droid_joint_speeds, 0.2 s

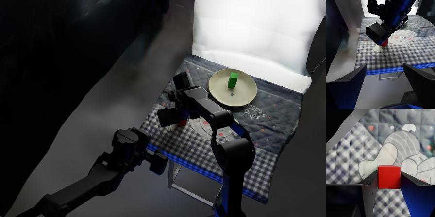R joints 1 109 73 -34 -1 -1, 424 -244 50, 35 1 -94, 2 -100 0, 28. L joints -47 97 52 12 2 1, 313 -99 118, 54 -64 -55, -76 -65 1, 71. Camera -123 -13 959, 55 -16 -82, -28 -96 0

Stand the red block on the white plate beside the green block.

[0.00, -0.15, 0.39, -0.56, 0.04, 0.02, 0.80, 0.00, 0.00, 0.00, 0.00, 0.00, 0.00, 0.16]
